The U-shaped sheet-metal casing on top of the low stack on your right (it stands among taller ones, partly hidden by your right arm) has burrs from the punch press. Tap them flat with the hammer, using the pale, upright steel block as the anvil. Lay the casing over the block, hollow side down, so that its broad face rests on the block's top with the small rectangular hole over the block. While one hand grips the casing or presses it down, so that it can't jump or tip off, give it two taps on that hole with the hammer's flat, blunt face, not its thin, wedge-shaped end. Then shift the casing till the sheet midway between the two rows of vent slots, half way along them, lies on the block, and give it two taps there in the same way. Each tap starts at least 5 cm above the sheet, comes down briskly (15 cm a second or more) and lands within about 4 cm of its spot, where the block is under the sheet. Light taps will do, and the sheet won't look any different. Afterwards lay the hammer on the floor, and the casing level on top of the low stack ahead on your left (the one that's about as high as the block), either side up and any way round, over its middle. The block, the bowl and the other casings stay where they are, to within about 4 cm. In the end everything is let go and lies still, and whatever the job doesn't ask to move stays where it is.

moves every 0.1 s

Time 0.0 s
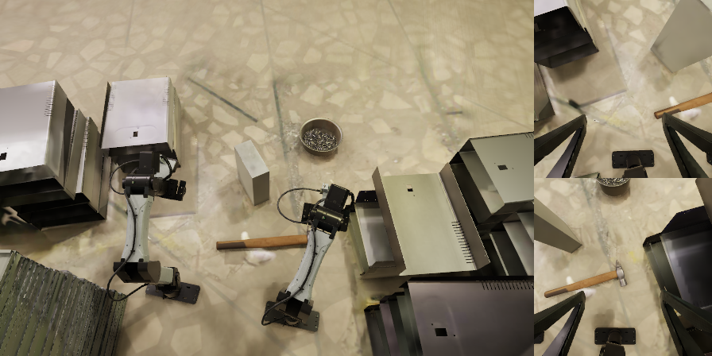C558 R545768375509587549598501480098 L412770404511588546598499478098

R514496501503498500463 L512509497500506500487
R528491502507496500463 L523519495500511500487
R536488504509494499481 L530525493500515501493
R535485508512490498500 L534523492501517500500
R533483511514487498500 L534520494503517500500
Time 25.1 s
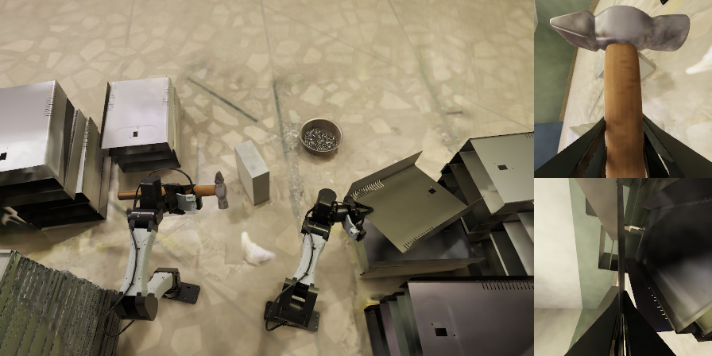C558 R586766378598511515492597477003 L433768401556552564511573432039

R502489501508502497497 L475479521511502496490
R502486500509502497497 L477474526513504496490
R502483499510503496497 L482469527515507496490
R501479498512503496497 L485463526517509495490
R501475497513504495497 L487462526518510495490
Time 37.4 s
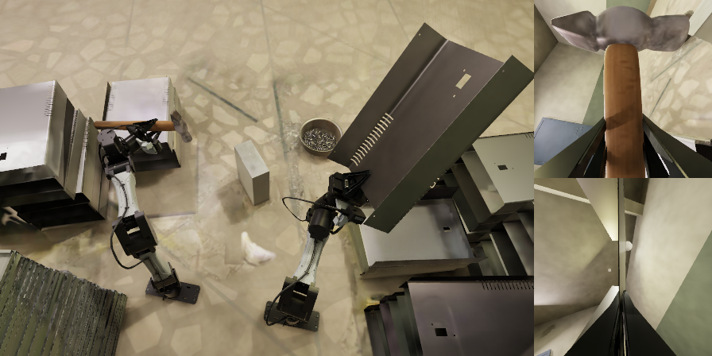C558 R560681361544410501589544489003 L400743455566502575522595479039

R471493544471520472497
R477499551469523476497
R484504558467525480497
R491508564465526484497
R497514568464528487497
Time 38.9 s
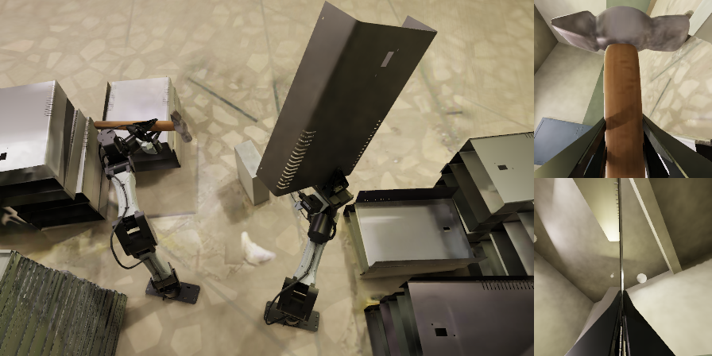C558 R538674361497400508556492418002 L400743455566502575522595479039

R531527560476512511498
R531527560476515510498
R530529561475521508498
R531529560475519509498
R531528560475514510498
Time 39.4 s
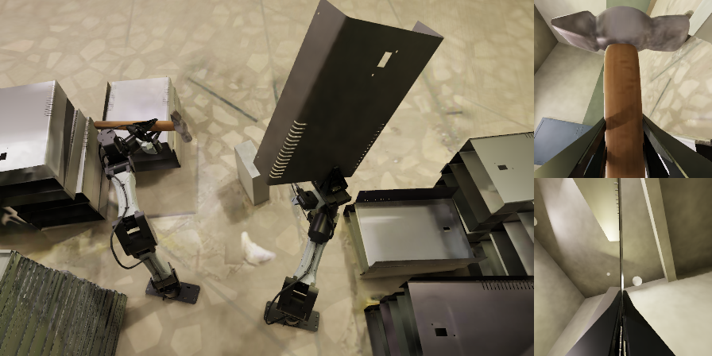C558 R537676363495401511542488410002 L400743455566502575522595479039

R531529559475517509498
R531531562473522508498
R532531561474519509498
R533529559475514511498
R533530560474517511498
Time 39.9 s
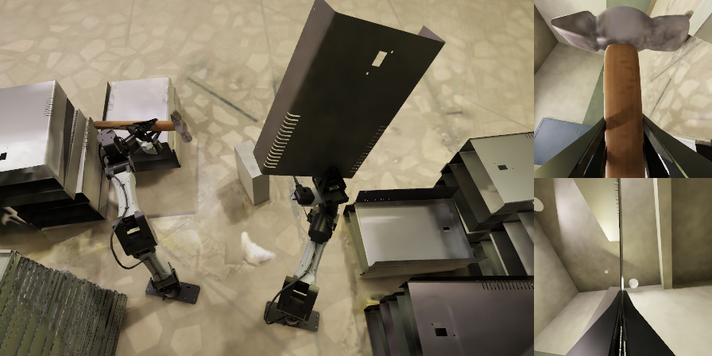C558 R536678366493401515527483405002 L400743455566501575522595479039

R534534563471522510498
R535534563471519511498
R535531560472514512498
R535533562471516512498
R534532559473514513498
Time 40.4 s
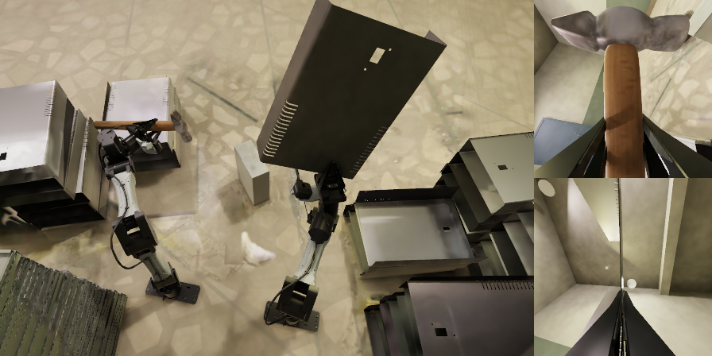C558 R537681370493403523511476404002 L400743455566501575522595479039

R534531555475512513498
R534532553475514512498
R533533551475516511498
R531534550475517510498
R530533547476516509498
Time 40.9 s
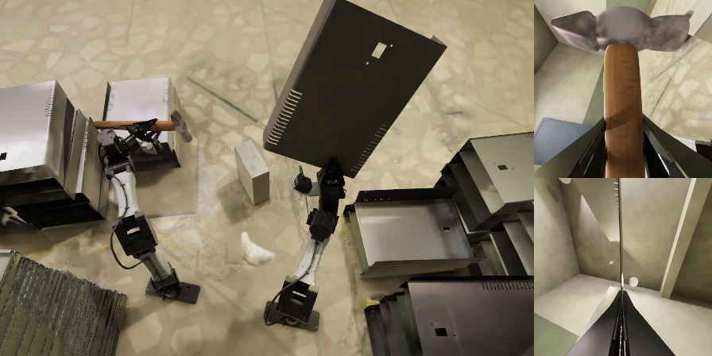C558 R539684377496406534500466406002 L400743455566501575522595479039

R529530542478513510498
R528529538480512509498
R526528534481512509498
R524527530483513508498
R523525527484513507498
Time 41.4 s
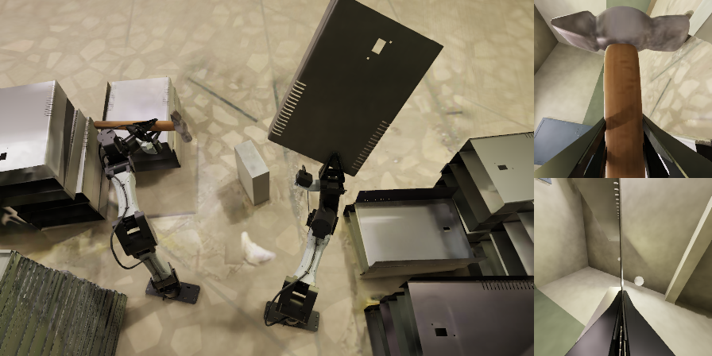C558 R541689384500411545492455411002 L400743455566501575522595479039

R522521522487511507498
R521518517490509507498
R519515513492507507498
R517513509493507507498
R516512508494507507498
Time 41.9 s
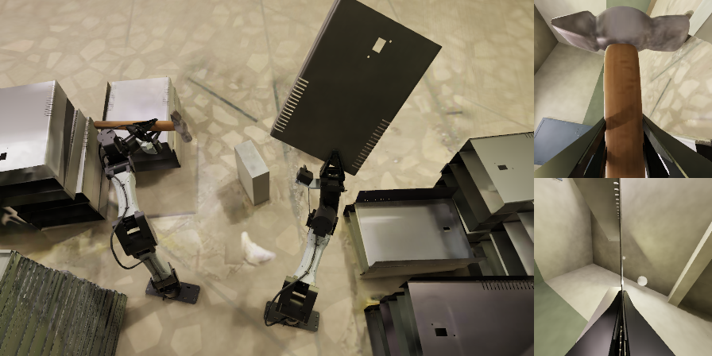C558 R542691387501414550489450414002 L400743455566501575522595479039

R516512508495507507498
R517512507495507507498
R517511506495506507498
R517511506495506507498
R517511506495506507498
R517511507495506507498
R516511507495506507498
R516511507495506507498
R517511507495506507498
R517511506495506507498
R517511507495506507498
R516511507495506507498
R516511507495506507498
R516511506495506507498
R500500500500500500498
hold
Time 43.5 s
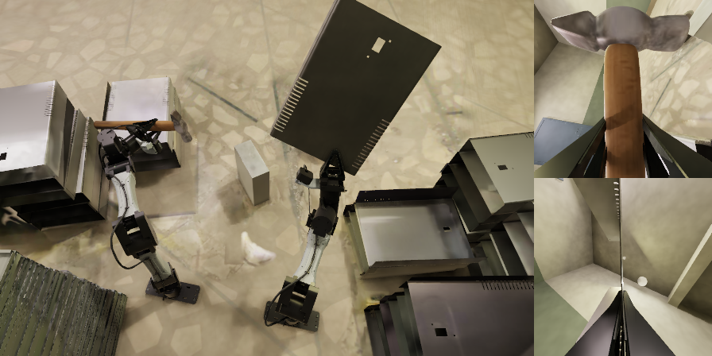C558 R541691387500414551489450414002 L400743455566501575522595479039

hold
R505500500
R509500499501503504498
R511500500500503506498
R512500501500504506498
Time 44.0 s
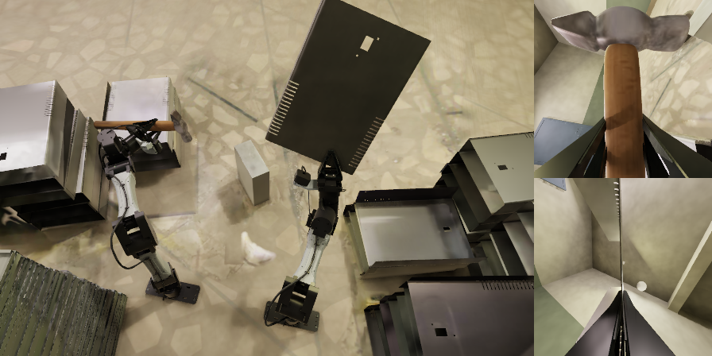C558 R539691387495414550488451414002 L400743455566501575522595479039

R512501502500504506498
R512501502500504506498
R510505505497501506498
R508509508495498506498
R503517514490494506498
R500525519486490506498
R498533523482488506498
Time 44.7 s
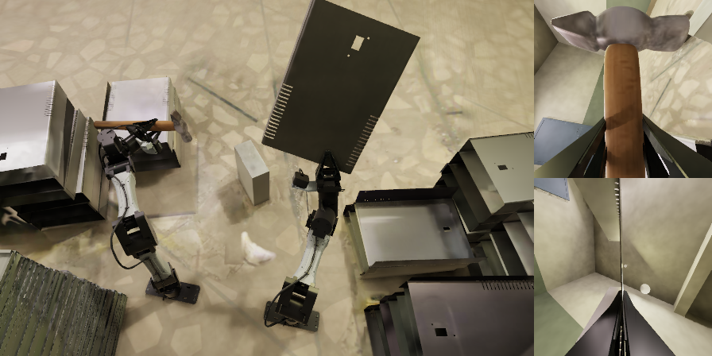C558 R536693387489416553494448415002 L400743455566501575522595479039

R497539527478487506498
R498543530476487507498
R500545530475488507498
R501547529476490508498
R502546525477492508498
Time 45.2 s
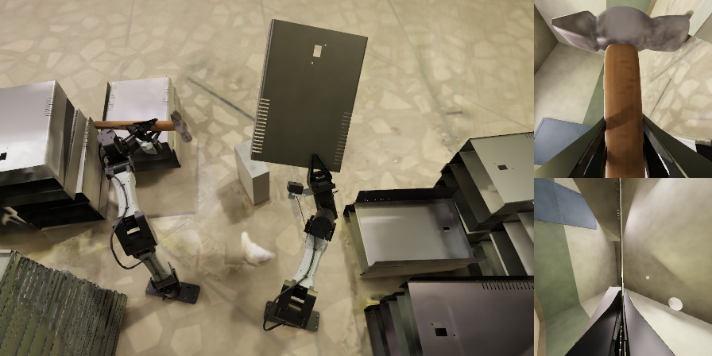C558 R529706394473432568509428431002 L400743455566501575522595479039

R502544520478493508498
R502541515480494508498
R501538510482495507498
R500536506484496505498
R500535503485497503498
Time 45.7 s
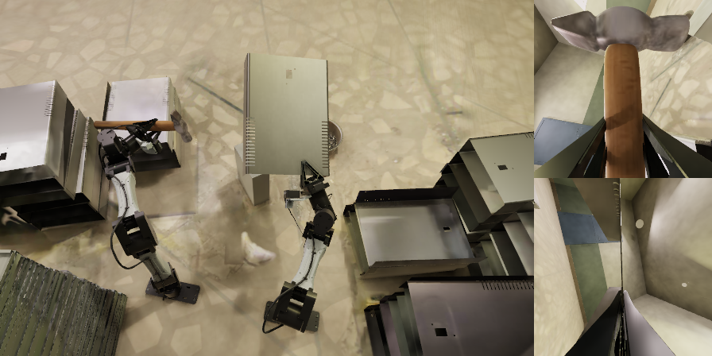C558 R523725400459454579519411459003 L400743455566501575522595479039

R499535502486498502498
R498537501487498501497
R499539500487498499497
R505525501492502500497
R504526500493502498497
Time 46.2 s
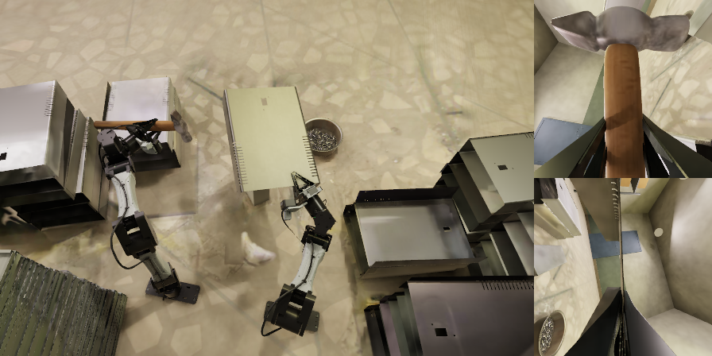C558 R516740399444473578520404482003 L400743455566501575522595479039

R503529499494503497497
R506524500496505497497
R505527500495504497497
R506526501495504496497
R507527501496504496497
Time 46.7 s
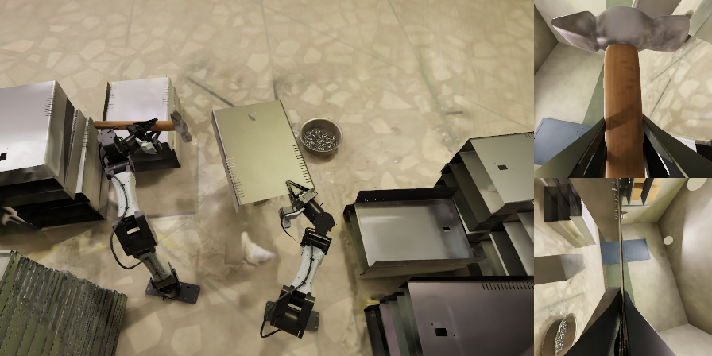C558 R512749396435483574514402489003 L400743455566501575522595479039

R507526502496505497497
R508523504497505498497
R508521505497506498497
R509518505497507499497
R510518506497507499497
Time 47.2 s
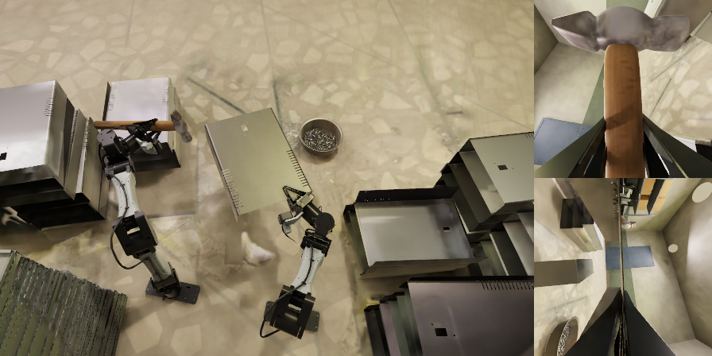C558 R510753394429487570509401491003 L400743455566501575522595479039

R511519507496508500497
R511520507496507500497
R511520507496508501497
R512518508496508502497
R512516509496509503497
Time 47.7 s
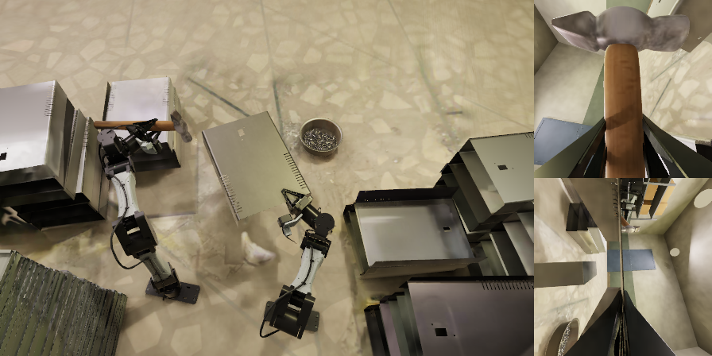C558 R509756393427490568506401491003 L400743455566501575522595479039

R513513510496509503497
R513512510496510503497
R514511510496510503497
R514511511496510503497
R514511511496510503497
R513511511496510503497
R513511511496510503497
R514511511496510503497
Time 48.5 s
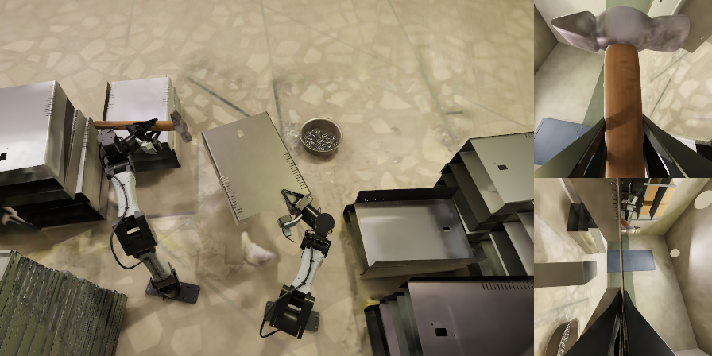C558 R509756393427490567506401491003 L400743455566501575522595479039

R514511511496510503497
R514511511496510503497
R514511511496510503497
R513511511496510504497
R513511511496510504497
R514511511496510504497
R514511511496510504497
R514511511496510504497
R514511511496510504497
R514511511496510504497
R514511511496510504497
R513511511496510504497
R514511511496510504497
R513510510496510503497
R513508510496510503497
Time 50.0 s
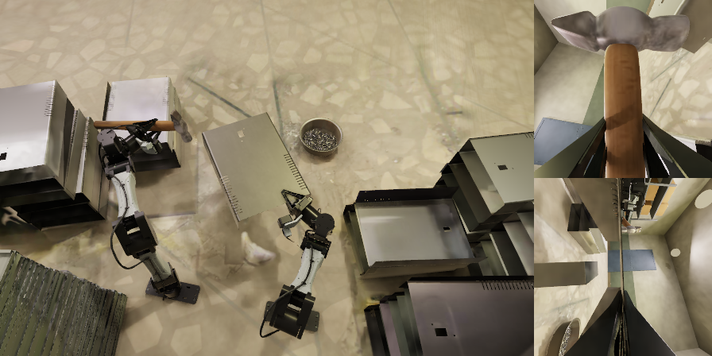C558 R509757393427490568506400492003 L400743455566501575522595479039

R513508510496510503497
R513507510497510503497
R513506510498510503497
R513505510498510503497
R513505510498509503497
R513505510498510503497
R512505510498510503497
R512505510498509503497
R512505510498509503497
R513505510498510503497
R512505510498509503497
R512505510498509503497
R512505510498509503497
R512505510498509503497
R512505510498509503497
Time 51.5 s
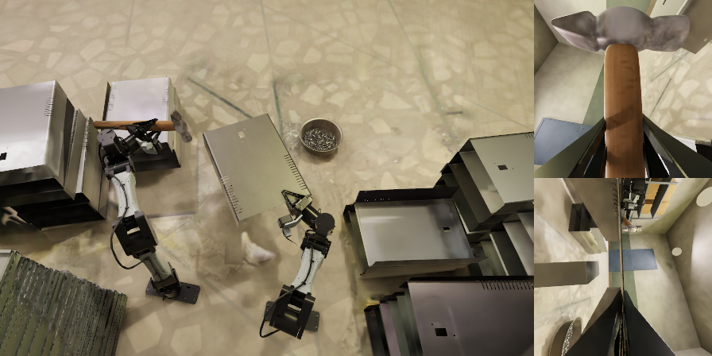C558 R509758393428491568506400493003 L400743455566501575522595479039

R512505509498509503497
R511505509498508503497
R509503507499507502497
R506501505499505501497
R503501504500503500497
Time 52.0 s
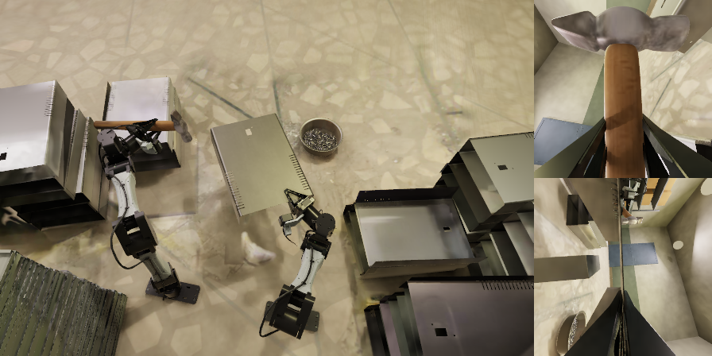C558 R512759395432491573508400495003 L400743455566501575522595479039

R502501502
R501499502
R501499501
hold
R502499501
R501499501
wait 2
R501499501
R501499501
R501499501
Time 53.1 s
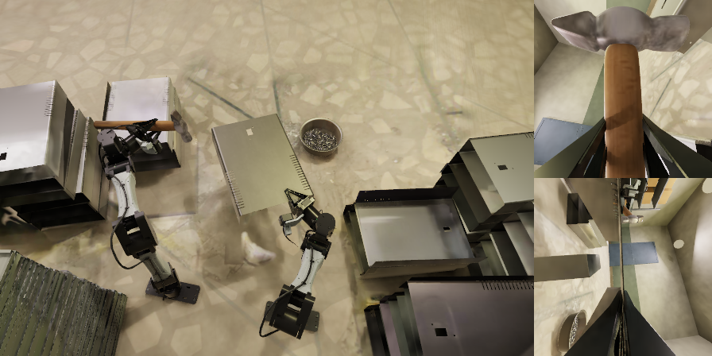C558 R512760395433491573508400495003 L400743455566501575522595479039

hold
hold
hold
hold
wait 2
R498515497498499500497
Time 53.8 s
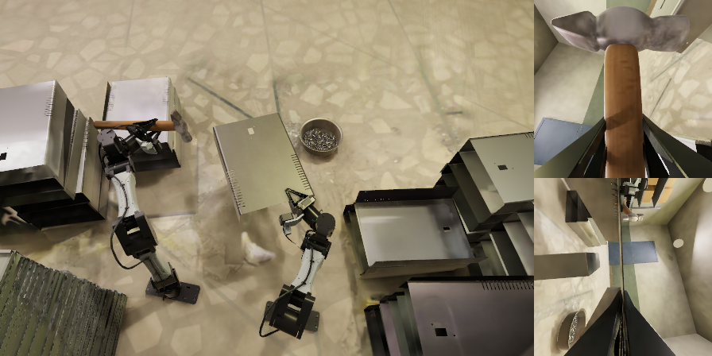C558 R512760396434491574507400494003 L400743455566501575522595479039

R497529494496498499497
R496539493495498499497
R495542492495497498497 L510501503500502500490
R495540492496496497497 L520501506500504500490
R495532493498495497497 L524501507500505500490
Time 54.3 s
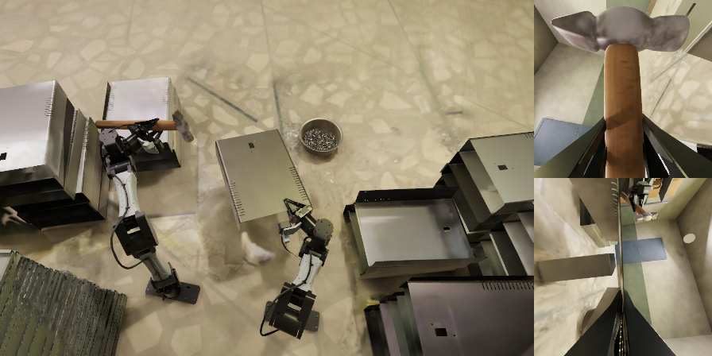C558 R512775394434497575508400504003 L403743455567501574521595479039

R496529495499494497497 L532501510500507500490
R495526495500494497497 L536502513500508500490
R494527495498493498497 L537505516499507500490
R494524494496493500497 L539510520498508499490
R494520494494493502497 L538516523497507499490
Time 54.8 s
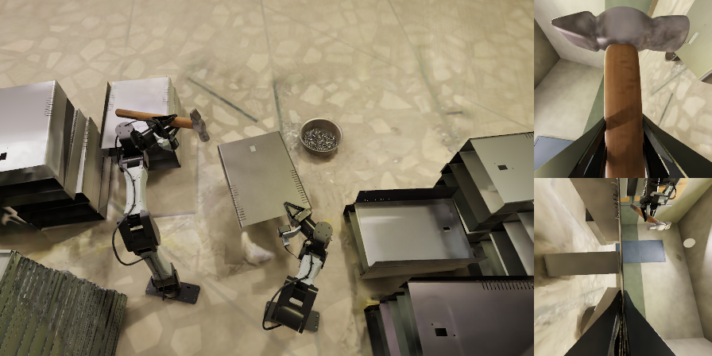C558 R512781394435498576502400499003 L420739457577500564518596479039

R493518494493493503497 L535518525496506499490
R493517494492493504497 L535516525496505499490
R493518494492493504497 L536513524497506499490
R493517494492493504497 L536511522497506500490
R493517494492493504497 L538511521497506500490
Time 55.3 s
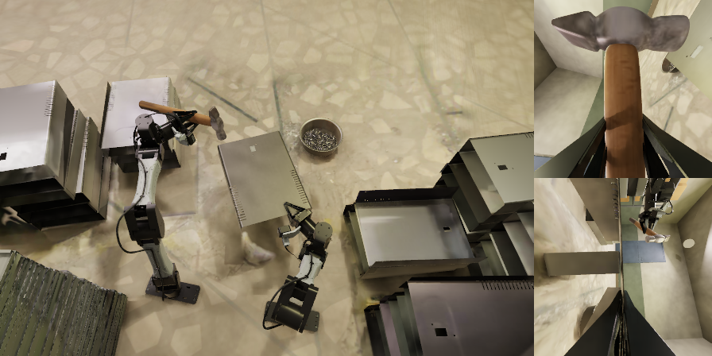C558 R512781394435498576502400498003 L436741463583500555515596476039

R493517494492493504497 L539513521497507500490
R493517494492493504497 L538514521497506500490
R493517494492493504497 L535515521497506500490
R493517494492493504497 L530516519497505500490
R493517494492493504497 L524515518497504500490
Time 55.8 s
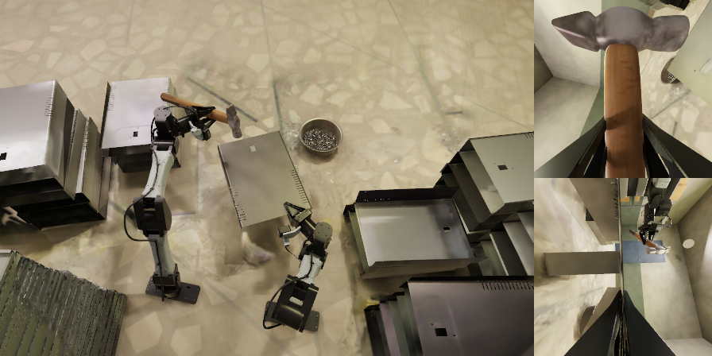C558 R512781394435498576501400498003 L451742467589500546513596475039

R493516494492493504497 L520513516497503500490
R494515494492494504497 L516512514497502500490
R494512494493494504497 L514511512
R493512494493494504497 L510512510
R493511495492494504497 L509512510498501500490
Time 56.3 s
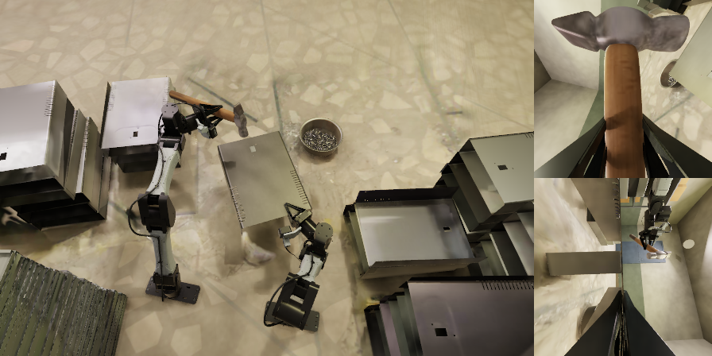C558 R513782394434498575502400498003 L457742469590501543512596474039

R493511495492495504497 L509512511
R494511495492495504497 L509512512498501500490
R494511495492495504497 L511513511
R494511495492495504497 L510513511498502500490
R494511495492495504497 L508512510
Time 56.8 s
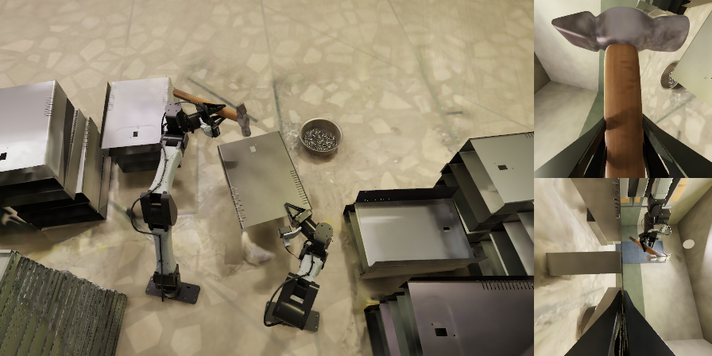C558 R513782394434498575502400498003 L460742470591501542511596474039

R494511495492495504498 L505512509
R494511495492495504497 L503512507
R494511495492495504498 L502511507
R494510495492495504497 L502511507
R494511495492495504497 L502511507
R494511496492495504497 L502511507
R494511496492495504497 L502511507
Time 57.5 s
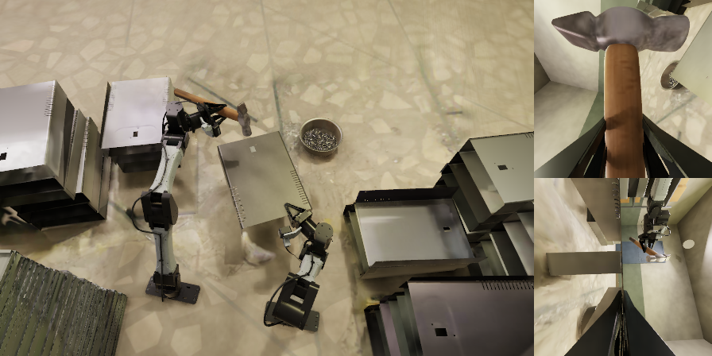C558 R513782394434498575502400498003 L460743471591501542511596474039

R494510496492495504497 L502510506
R494510496492495504497 L502508505
R494511495492495504498 L502507504
R494511495492495504498 L502506504
R494511495492495504497 L502504503
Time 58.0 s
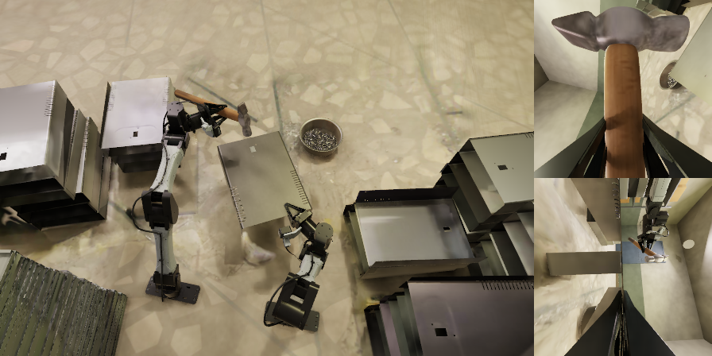C558 R513782394434498575502400498003 L460744472591501542511595473039

R494511496492495504498 L502504503
R494511496492495504498 L502504502
R494510496493496504498 L502504502
R494510496493496504498 L502504502
R494510496493496504498 L502504502
R494510496492496504498 L502504503
R494510496493496504498 L501504502
R495510496493496504498 L501503502
R495510496493496504497
R494510496493496504498
R494510496493496503497
R495510496493496503498
R495510496493496503497
R495510496493496503498
R495510496493496503498
R495510496493496503498
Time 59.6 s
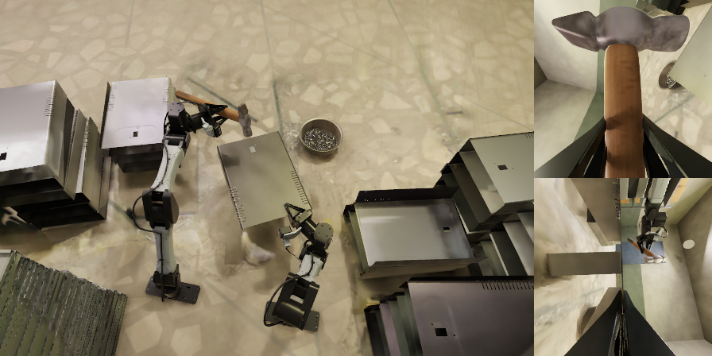C558 R512782393434498575502400499003 L461746472591502541511595471039

R495510496493496503498
R495510497493497503498 L500498500
R496508498494497503498 L500498500
R497508498495498503498
R497508499495498503498
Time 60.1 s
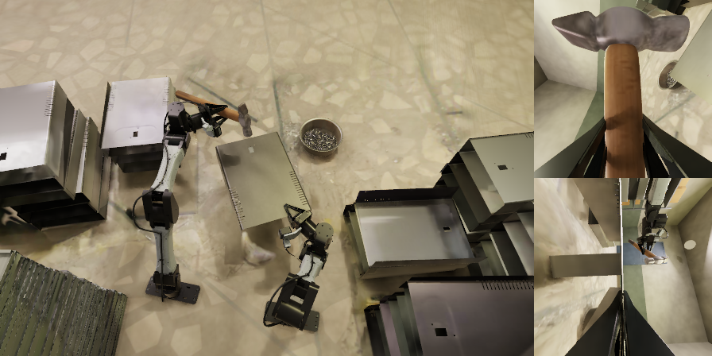C558 R512783393433498574502400500002 L461745472591501541511595472039

R497508499495498503498
R497508499495498503498
R497508499495498503498
R497508499495498503498
R497508499495498503498
R497507499495498503498
R497507499495498503498
R497507499495498503498
R498507499495498502498
R497507499495498502498 L502515501
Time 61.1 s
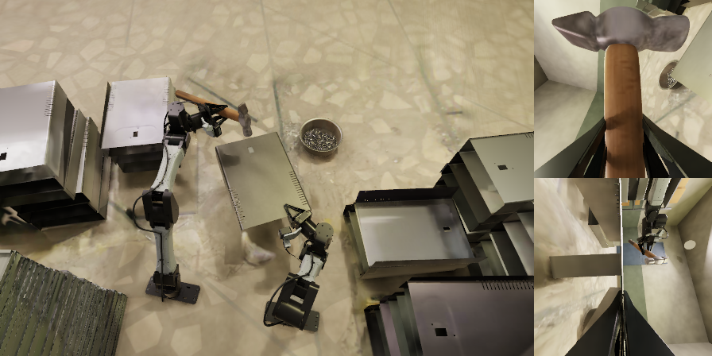C558 R512783393432498574502400500002 L461745472591501541511595472039

R497507499495499502498 L503530501
R498507499495499502498 L503545501502500502490
R498507499495499502498 L502554500503500503490
R497507499495499502498 L500547497513499507490
R497507499495498502498 L499538496524500509490
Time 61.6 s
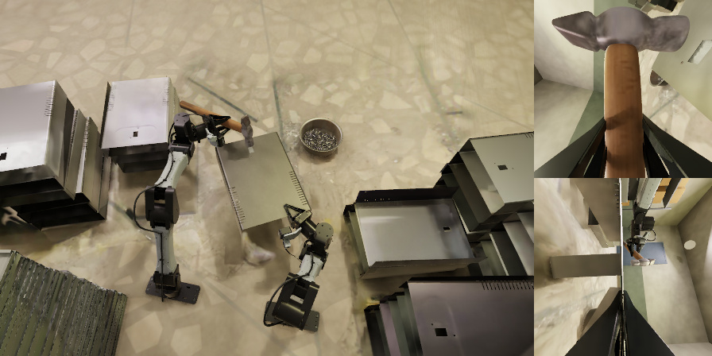C558 R512783393432498574502400500002 L462764474591504542508596473039

R498507499495499502498 L499535495530500511490
R498507499495499502498 L499536495533501513490
R497507499495499502498 L499541495530501512490
R498508499495499503498 L499556497525500513490
R498508499495499503498 L497548500508498509490
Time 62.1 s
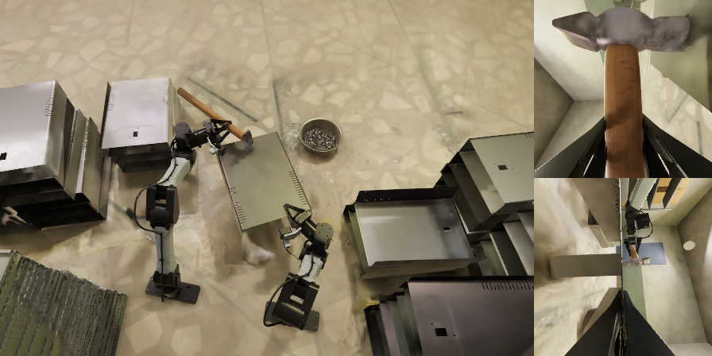C558 R512783393432498574502400499003 L463765471592493539503599511039

R498508499494499503498 L497538504494497507490
R498509499494499503498 L497527507483497505490
R498509499494499503498 L497523507482497504490
R498509499494499503498 L496508505480498502490
R498509499494499503498 L496491504479498499490
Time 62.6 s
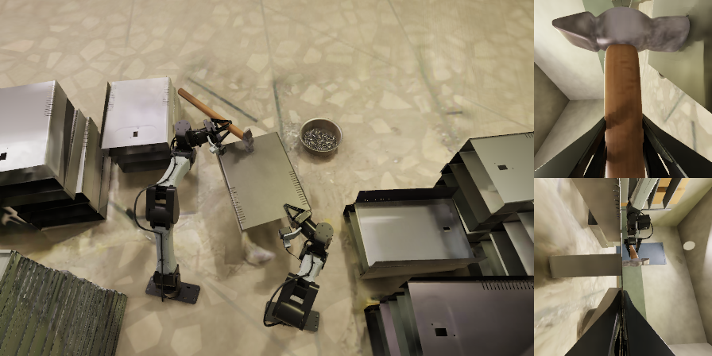C558 R512783393432498573502400500002 L463765472592498539501600503039

R498509499494499503498 L496475502478498497490
R498507499495499503498 L497472501482498496490
R498507499495499502498 L496467499482498495490
R498507499496499502498 L496467499480498494490
R498506499496499502498 L496463499478498494490
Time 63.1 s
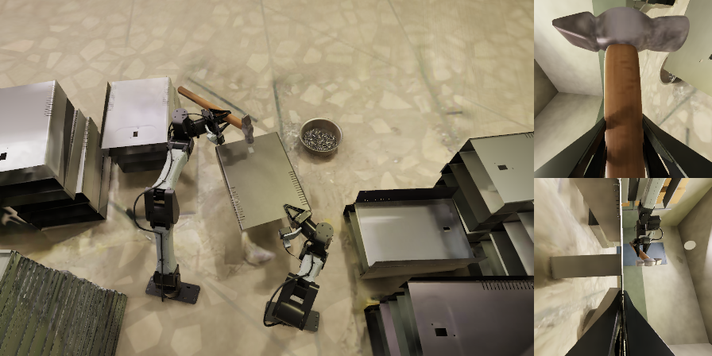C558 R512783393432498573502400500002 L463751472592499540507599486039

R498506499496499502498 L496470500481498494490
R498506499496499502498 L496488501484498496490
R498506499496499502498 L497510504485498499490
R498506499496499502498 L497536506486498500490
R498506499496499502498 L497549506489498501490
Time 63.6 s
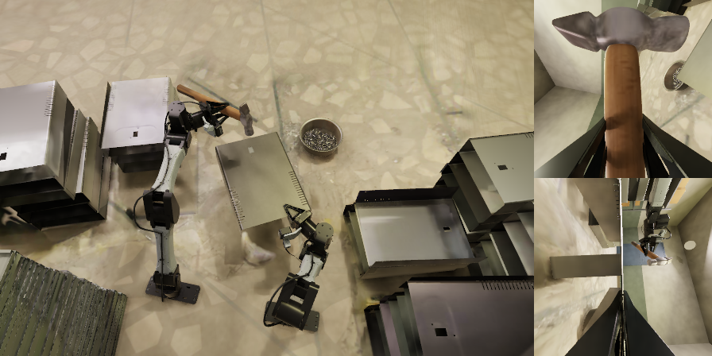C558 R512783393432498573502400500002 L463744472592498540511597478039

R498506499496499502498 L496559505495498502490
R498506499496499502498 L496558502500498504490
R498506499496499502498 L496545498513498506490
R498506499496499502498 L497534496525499509490
R498506499496499502498 L497531494531500511490
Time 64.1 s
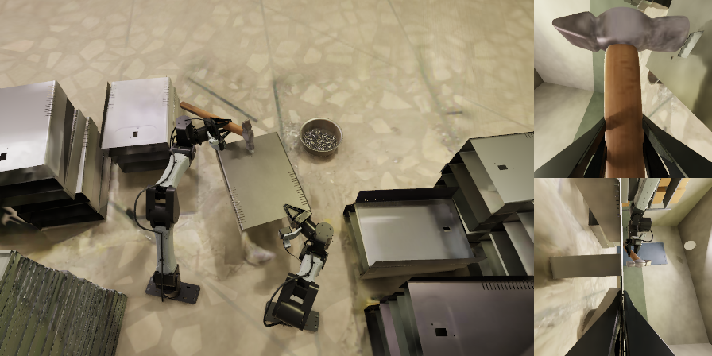C558 R512783393432498573502400500002 L462768474591504542506597477039

R498506499496499502498 L497532494534501513490
R499506499496499502498 L497537495531500512490
R499506499496499502498 L497556497525499513490
R499506499497499502498 L497548500508498510490
R499506499497499502498 L497538505494498507490
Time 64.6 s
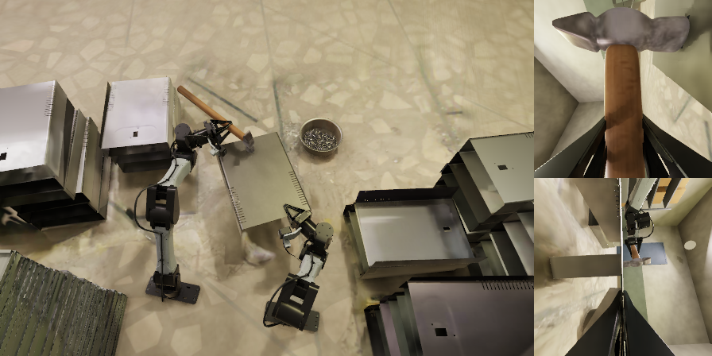C558 R512783393432499573502400500002 L463764470592492538503599514039

R499506499497499502498 L496528508483497505490
R499506499497499502498 L496525508481497504490
R499506499497499502498 L496509506479498502490
R499506499497499502498 L496493505479498499490
R499506499497499502498 L496476503478498497490
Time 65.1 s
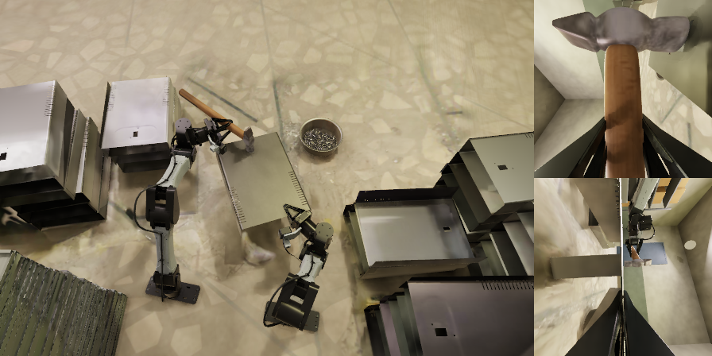C558 R512783393432499573503400501002 L463763472592499539502600498039

R499506499497499501498 L495473502482498496490
R499505499497499501498 L495469501482498495490
R499505499497499501498 L495470500479498494490
R499505499497500501498 L495466501477498494490
R499505499497500501498 L495474501480498495490
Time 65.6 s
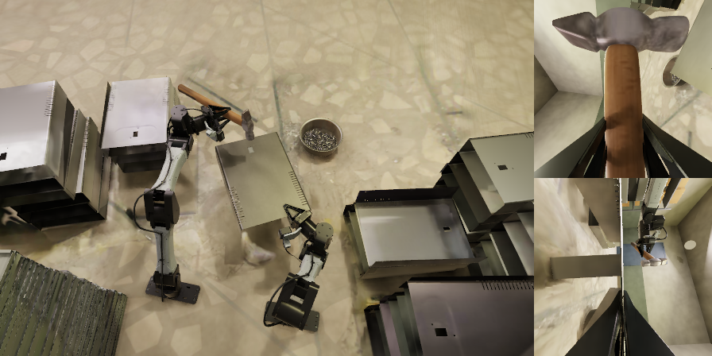C558 R512783393432498573503400501002 L463745471592498539509598485039

R495505514498499501498 L498491496484498497490
R491505528 L500511492485498499490
R489502537499498500498 L502521490486498500490
R492500545 L502514484490498500490
R497503549499504501498 L503498476495498500490
